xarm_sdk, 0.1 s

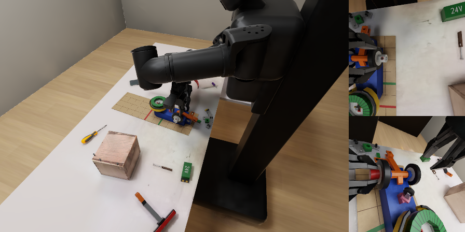R 246 -72 78, -28 74 -61, 86 -10 -50, 23. L 258 76 148, 4 0 -100, 99 -12 4, 39. Camera 57 743 851, 21 -65 -73, -95 -31 0
right.set_servo_cartesian([246.0, -72.1, 78.1, -140.7, -37.4, 57.2])
right.set_gripper_position(185)
left.set_servo_cartesian([257.5, 75.7, 148.2, 177.6, -0.3, 83.1])
left.set_gripper_position(312)

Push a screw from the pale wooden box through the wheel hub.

right.set_servo_cartesian([246.4, -72.2, 78.1, -140.7, -37.3, 57.2])
right.set_gripper_position(340)
left.set_servo_cartesian([257.7, 76.6, 148.2, 177.6, -0.5, 83.1])
left.set_gripper_position(319)
